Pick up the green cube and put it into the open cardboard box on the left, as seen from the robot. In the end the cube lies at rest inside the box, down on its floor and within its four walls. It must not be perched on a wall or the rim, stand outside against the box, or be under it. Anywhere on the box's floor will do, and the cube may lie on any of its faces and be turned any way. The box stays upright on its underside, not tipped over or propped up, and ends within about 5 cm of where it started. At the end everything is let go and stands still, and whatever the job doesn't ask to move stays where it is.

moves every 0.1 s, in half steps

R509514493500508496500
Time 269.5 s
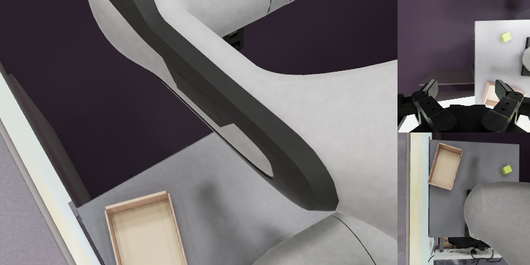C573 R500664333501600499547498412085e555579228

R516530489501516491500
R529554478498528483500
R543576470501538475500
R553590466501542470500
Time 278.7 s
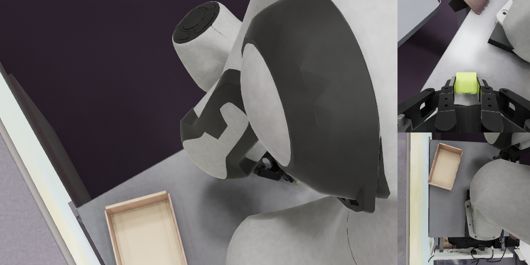C573 R539733305546582467443500418028e532573282

R500500500500500500472
R499500497500500500472
R499500497500500500472
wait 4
R497478498
R493458496
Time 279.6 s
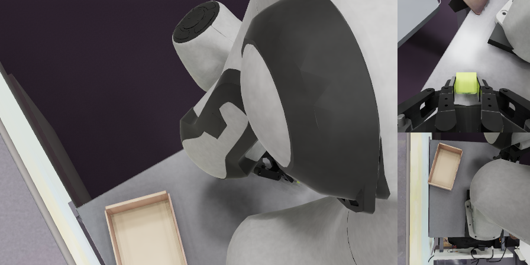C573 R539732305546582467442499418028e532573280

R468424491502510504490
R448394486509520505490
R430396482513524505490
R423410478515522506490
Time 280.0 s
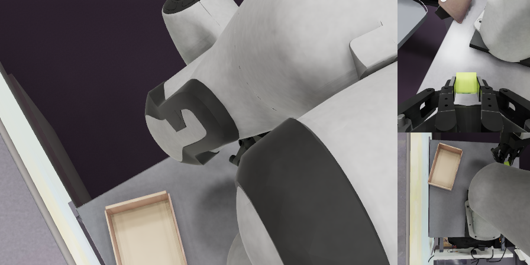C573 R531720303541583461433498426028e531571264

R423432473515522506490
R422454463511524509490
R420470458509528508490
R419478457508530507490
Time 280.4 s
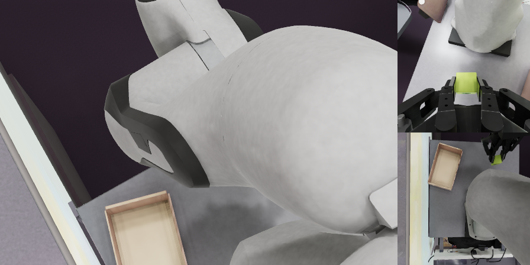C573 R519712298533586461424499434028e533571248

R414486456509532505490
R410488459509532505490
R409488461509532505490
R407490461509532505490
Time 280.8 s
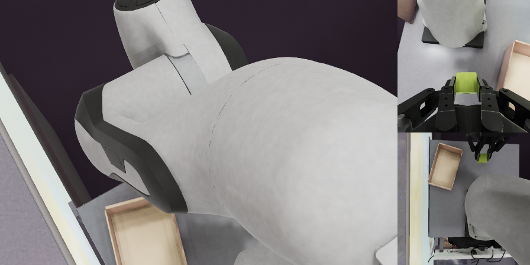C573 R507711292524588459415498447028e534572244

R402494461509532505490
R404496462509530505490
R404508462509530505490
R405518465509530508490
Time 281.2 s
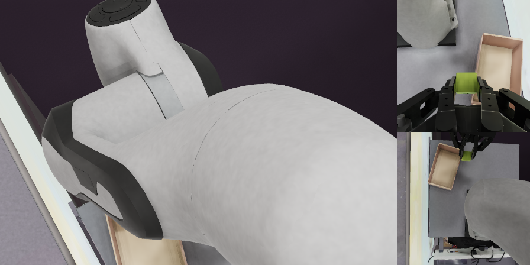C573 R493711286516590458409498460028e535572243

R409526465508530507490
R423544469504522505490
R439558473502514501490
R450566478497510501490
